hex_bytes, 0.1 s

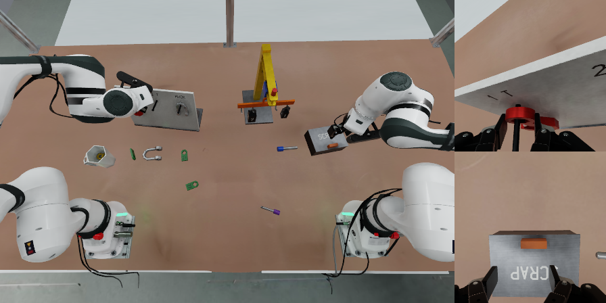R 471 814 383, 3 100 1, -98 3 -18, 68. L -417 750 508, -32 78 53, 85 48 -20, 37. Camera 935, -1 93 36, 100 1 0

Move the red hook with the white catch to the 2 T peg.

8008008008008008003BD7D88047E07FD80D7FCFFF
